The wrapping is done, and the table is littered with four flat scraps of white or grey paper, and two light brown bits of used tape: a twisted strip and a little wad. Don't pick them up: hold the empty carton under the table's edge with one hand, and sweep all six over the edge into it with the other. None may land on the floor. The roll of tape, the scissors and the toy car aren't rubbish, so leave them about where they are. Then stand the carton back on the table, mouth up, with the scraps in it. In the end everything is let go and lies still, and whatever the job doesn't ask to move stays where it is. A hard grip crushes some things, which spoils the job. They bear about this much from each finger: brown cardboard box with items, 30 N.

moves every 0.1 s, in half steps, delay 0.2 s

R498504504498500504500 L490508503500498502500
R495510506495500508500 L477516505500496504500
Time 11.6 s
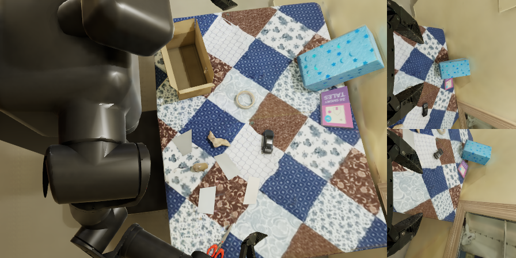C573 R565717224570559540550500413095e447674243 L542685417581558490488501401095e423674392

R492514513493498511492e485486468 L461530510499492508495
R490520517490498515492e485482458 L448538512499490512495
R486524519488496519488 L442542514499490512493e449478488
R488524519490498517490 L442542516501490512495e447474488
R490520519490498515489 L438544517500490514494
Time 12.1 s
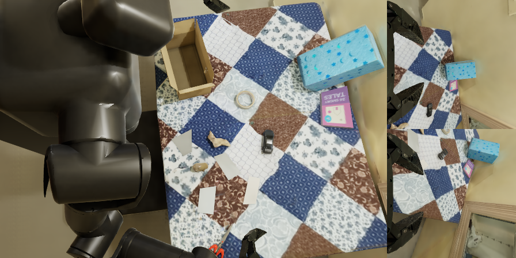C573 R564720227564567537550500413089e445672238 L535691418578562494493499400092e418672389

R490520519490498517492e506486466 L442542514499492512500
R492518519490498517490e510486461 L442542514501490512494
R490518519488496517493 L440544515500490514500
R490520519488498517490 L440542511499490512494e457470491
R494518519490498515492 L442542514499490512500e456466495
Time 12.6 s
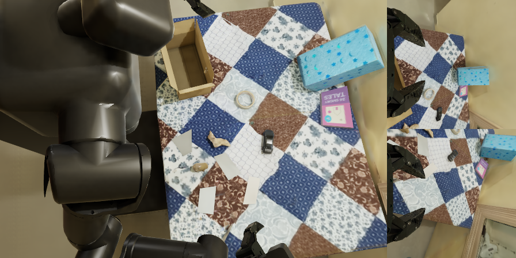C573 R560726231553579531550500413074e447670232 L521701422572570500501499400084e407667384

R494518519490496515490 L436546517498490514494
R494518519490498515492 L440544515498490514500
R494518519490498515490 L440546515498490514494
R494518519490498515492 L440544515501490512500e466466496
R494518517488498517490 L438544515501490512495e464462502
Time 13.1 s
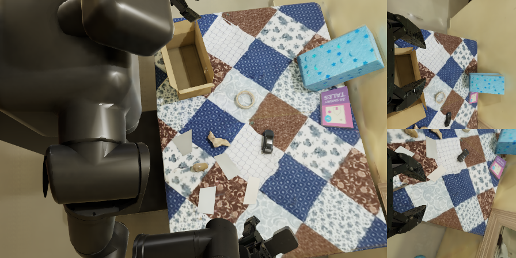C573 R557731235540588523550500413061e454669229 L507711425564577504509498400077e398661381

R494520519490496517493 L434544515498490514500
R496518520490496517490 L438544513498490514494
R494520515490498517492 L442544514498490514495e477472504
R499510510493498509494 L463528508499494508500e478472518
R499508508493498507492 L465522510501496508500
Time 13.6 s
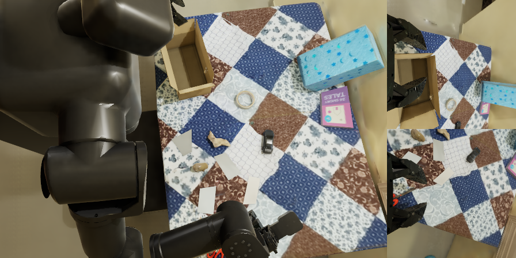C573 R555737239526595516551500414049e463668226 L493722428556583509518498402070e392654379

R495512508493500509494 L463524510501494508500
R497512510495500509500e527504511 L463528510499494508500
R500506504495500506500e515506512 L475518503499496506500e484476520
R499504506 L479514504500496504494e483472528
R500502504 L477512507501498506494
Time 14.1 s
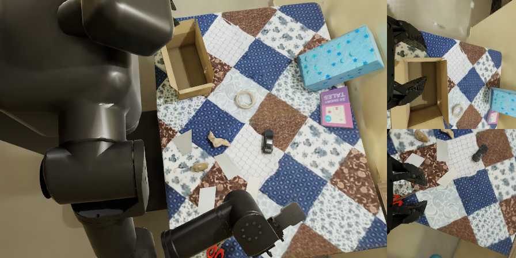C573 R554739241518598510551499414040e470668226 L486728430550586511523499403068e389650380

L475516507499498506495
L483510504
L485510504500498502500e487476523
Re494510515 L488508503e487474529
Re492512519 L481510504501498506500
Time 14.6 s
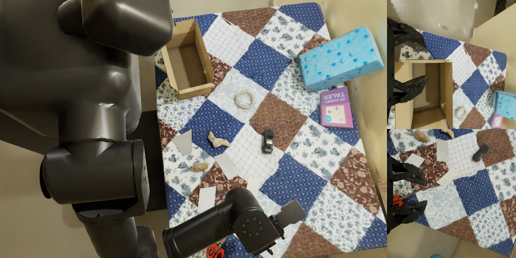C573 R554740241518598510551499414040e471669227 L482730431548587511525499403062e386646384

R498502504 L484510502
L492508501e494482521
R500498496 L496504502e494482521
L490504501
L496502502
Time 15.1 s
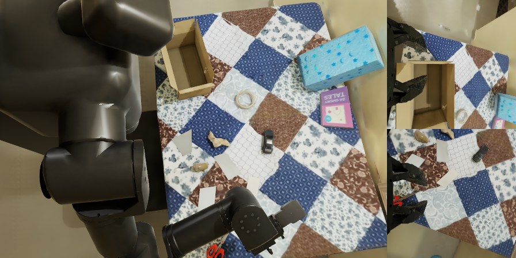C573 R554740242518598510551500414040e470670229 L480732431546588512526500403062e384642388

hold
hold
hold
hold
R500502502e498500500
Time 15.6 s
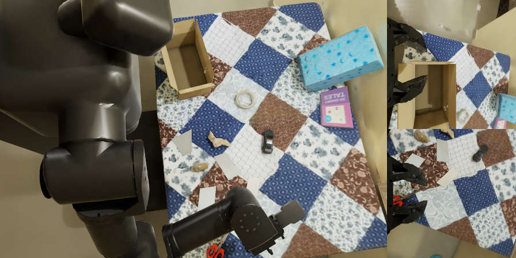C573 R554740242518598510551500414040e470670229 L479732431546588512526500403062e384641389

R503504508500496498500e500500500
R506510517500492498500e502500502
R509514527500490498500e504502504
R512520538502488496500e508502505
R517522548503486494500e507502507
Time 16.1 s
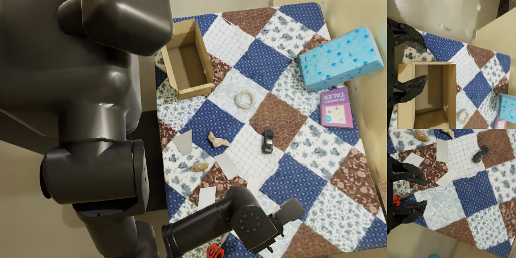C573 R555741243519598510554499416040e470670229 L479732431546588512526500403062e384641389

R518524554501486494500e509502507
R520524569503484492500e513504510
R523524579505482491500e511502509
R524524587507482489500e511502509
R524522595508484487500e511502509
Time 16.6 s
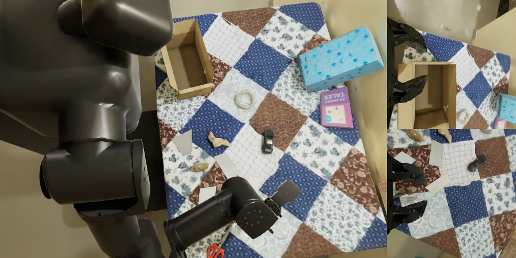C573 R559747257523596515564497423040e472671231 L479732431546588512526500403062e384641389

R523518603510486485500e511504509
R520514611512488483500e511504511
R516510612514492483500e513502511
R511506616514494485500e515502512
R509500614516498486500e517502512
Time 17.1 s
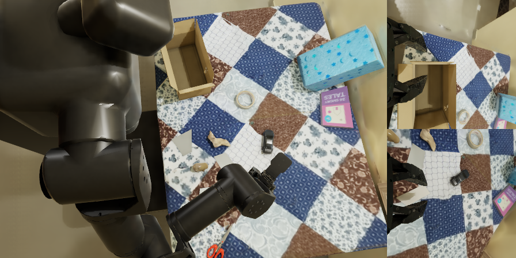C573 R565752282533591526572494431040e475671233 L479732431546588512526500403062e384641389

R507494614518502486500e515502512
R501492603515506488500e513502511
R495490596515510492500e515502514
R490490587515514494500e515502512
R490490575515518496500e515502512
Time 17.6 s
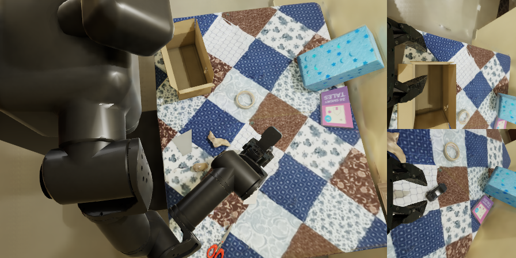C573 R567751309545581537569495427040e478672236 L479732431546588512526500403062e384641389

R483496562512520501500e513502511
R481500546508522503500e515502512
R478502536506524505500e513500510
R473508525503524508500e513500510
R470512513501524512500e513500510
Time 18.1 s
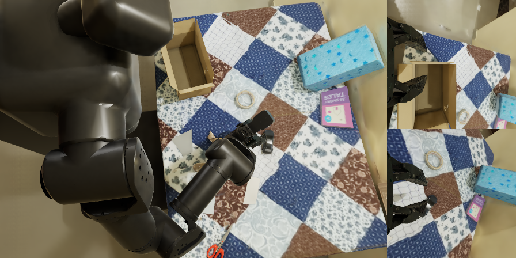C573 R564750324553577536553503415040e481672239 L479732431546588512526500403062e384641389

R467514504497524512500e511500509
R464518498494522513500e511500509
R460520494494520515500e509500509
R463518486492520515500e509500507
R463518486490518513500e509500507
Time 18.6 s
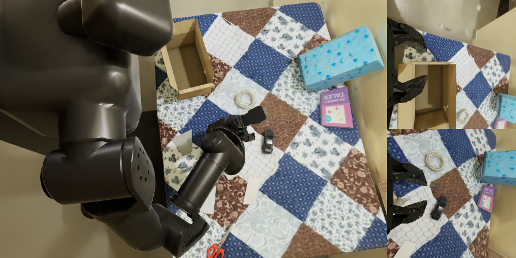C573 R555753325551583523532506405040e483672241 L479732431546588512526500403062e384641389

R463516486491514511500e507500507
R467514486491512511500e506500505
R473512487493510509500e506500505
R483506492495506508500e506500503
R489504495498502504500e504500500
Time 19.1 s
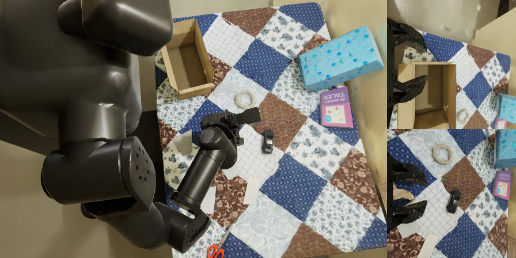C573 R547758321544589509517501401040e485672242 L479732431546588512526500403062e384641389

R496502498e502500500
R496502500
hold
hold
hold
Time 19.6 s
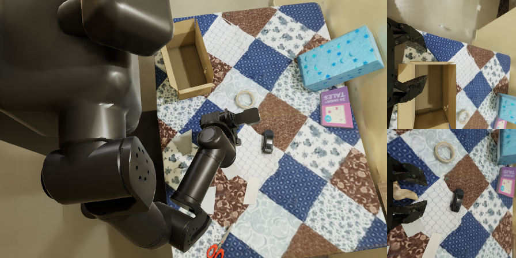C573 R545758320542591507515500401040e485672243 L479732431546588512526500403062e385642390

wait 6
L506528501497500508500
L512556501496502516500
L526566503494502515493
L528566503494500517493
L528568503494500517486e565554552
L534566502494502515486e567548550
L526564505497502512486
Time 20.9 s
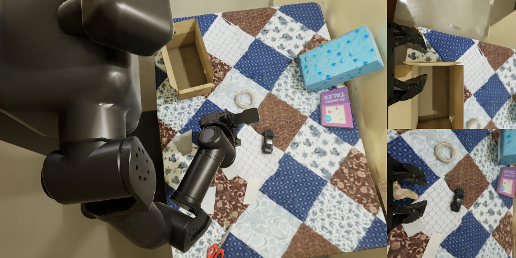C573 R545758320542591507515500401040e485672243 L480747432532594509526500403056e394651398

L526558503497500506486
L514534500500500502486
L512522499500500500486
L510520501500500498486
L508514501500500500486
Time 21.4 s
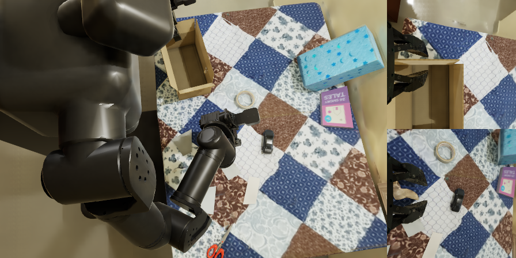C573 R545758320542591507515500401040e485672243 L485760433525597507525500403035e404659405

L504506498500500500486
L506500499500500498486
L504500498500500500488
L500500498500500500490
L502500498500500500493
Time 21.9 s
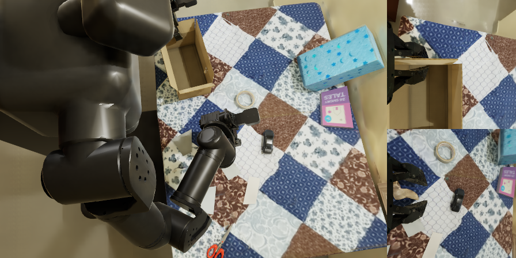C573 R545758320542591507515500401040e485672243 L486762433525597507526500403013e406660405

L502500500500500500495
hold
hold
hold
L500490500
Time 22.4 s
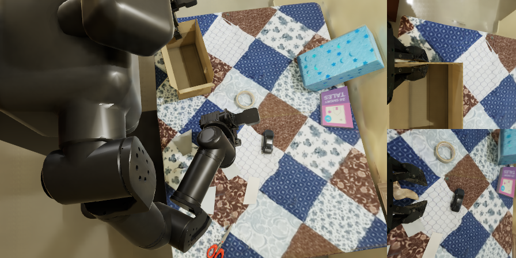C573 R545758320542591507515500401040e485672243 L486762433525597507526500403003e406660405

L500480500
L502458500
L502440500
L504458502
L504484504
hold
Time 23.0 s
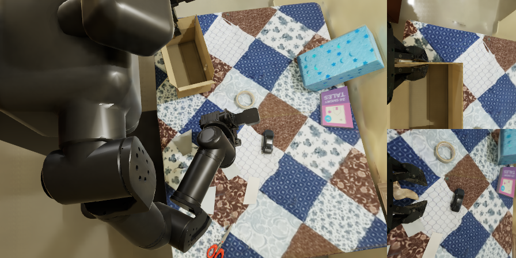C573 R545758320542591507515500401040e485672243 L486754433524597507525500403003e404659404

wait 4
L489498491
L478500481498502502498
L455502469498504504498
L444500460500506504498
L435502452499506506498
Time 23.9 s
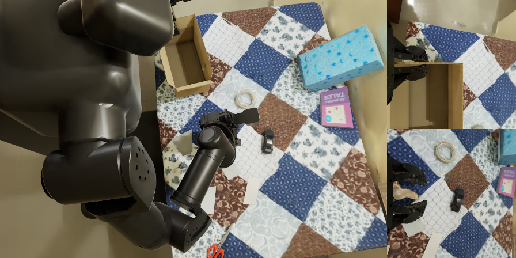C573 R545758320542591507515500401040e485672243 L483753431525597507525500403003e402657403

L435502454497504506498
L436502457497504506498e457452489
L435502454499506506498e459448491
L435502454499506506498
L433502452499506506498
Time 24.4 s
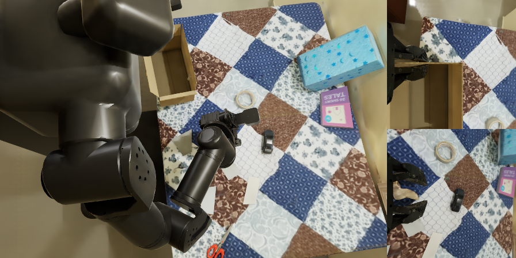C573 R545758320542591507515500401040e485672243 L469753421522598505521500402003e391648399

L435502452499504506498
L433502452497504506498
L435500452497506506498e472444495
L433500452497506506498
L435504450497506506498
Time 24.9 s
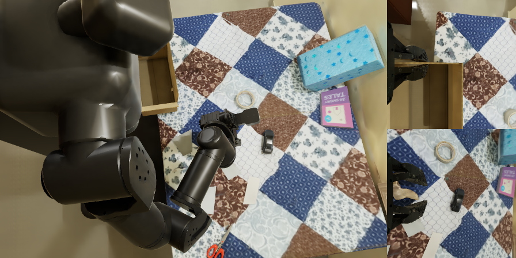C573 R545758320542591507515500401040e485672243 L454753410518598504517501401003e383636395

L435506450497504506498
L446518444497502506498
L454530441499502506498e498490504
L472542441e505512507
L480548441498502504498
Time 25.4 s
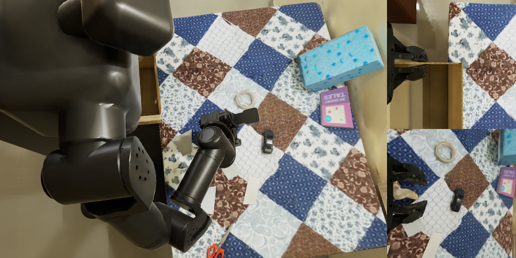C573 R545758320542591507515500401040e485672243 L441755399515599503513501401003e379627392

L494554443
L502554444498500502498
L504554446e521548496
L504554448498500502498e522548500
R500514502 L502556446
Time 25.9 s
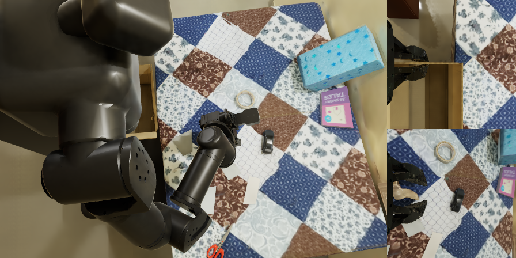C573 R545758320542591507515500401040e485672243 L437767385512599502513501401003e381634390

R502528504500502500500 L504556446500502502498
R499552510500504502504 L504556446
R496566516 L504554446e529548491
R496572516500502502507 L502554446498500502498e530546497
R498572516500502500505 L502556448
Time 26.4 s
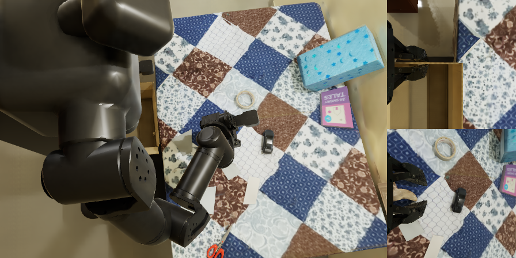C573 R545766321542590506513500401041e485673246 L437781373511599502513501401003e386645387

R499550512 L506554448500502502498
R497532508 L506554446
R502516504 L508552443e540546488
R502512504 L508548449e541544497
R502506504 L506532468
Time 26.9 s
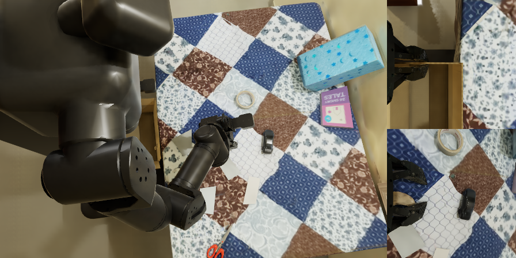C573 R545778323542591505512500401046e484675254 L438794360509600502513500401003e393655382

R502504504e514496504 L505526474
R502502504e516496502 L505524472
R504502498 L505524470e530526505
R504502496 L507520477e530524515
R502502498 L505516489
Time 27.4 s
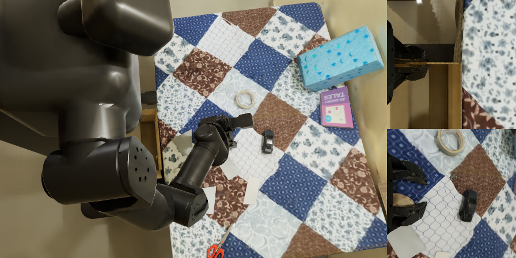C573 R545780324542591506513501401046e486675255 L438801352509600501513500401003e400662380

L505512489
L505510489
L505508489e519514512
L507508489e520514516
L507510493
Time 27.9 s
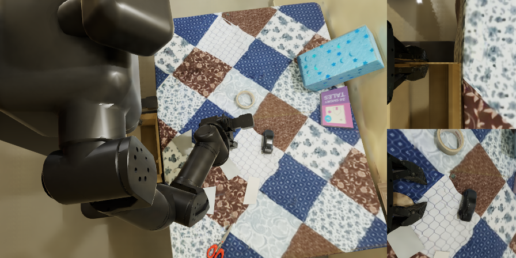C573 R545780323542590506512500401047e486675255 L439804348509600501513500401003e404665381

L507510491
Re512496499 L507506493
Re512496499 L506502497e511506511
L504502498e511506513
L506502501
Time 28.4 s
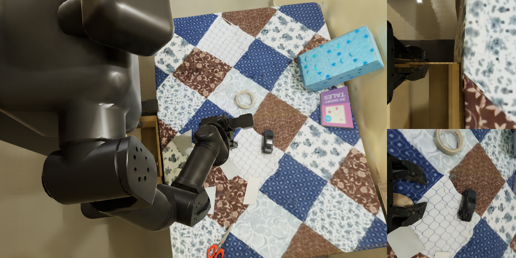C573 R545780324542590506512501401047e487674255 L439806346509600501512500401003e407667382

L504500500
L504500500
L504500500
L504500500
L504500500
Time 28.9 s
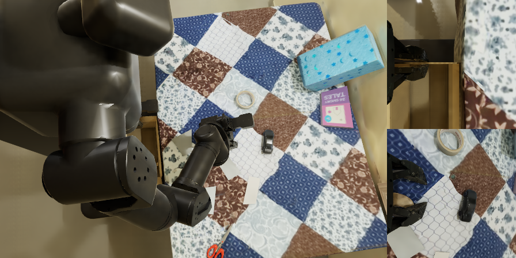C573 R545780324542590506513501401048e487674254 L439806346509600501512500401003e408668383

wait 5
R498502498
R498504498
R498504498
R498504498
R498504496
R498502496
R498502496
R498504496
R498504496
R498502496
R498502496
R498504496
R498504496
R498502496
R498502496
R487502494
R473502493
R447502490
R428502492
R419504491
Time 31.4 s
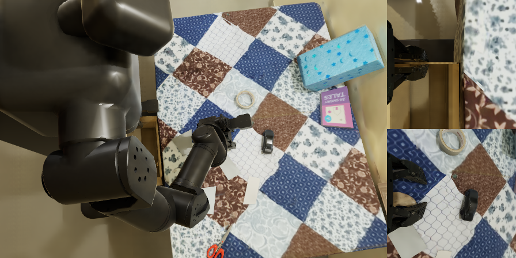C573 R542780323543590506512500401048e485675253 L439806346509600501512500401003e408668383

R417504491
R417502491
R415502490
R417502491
R419502491
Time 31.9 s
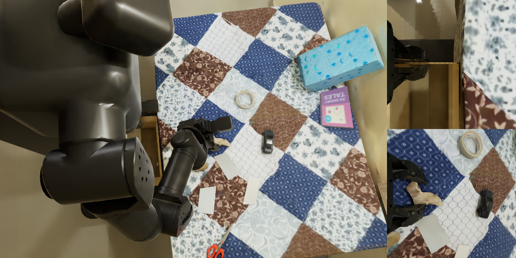C573 R525780321543590505512500401048e476676247 L439806346509600501512500401003e408668383

R422502491
R426502492
R430502492
R432502492
R434502493
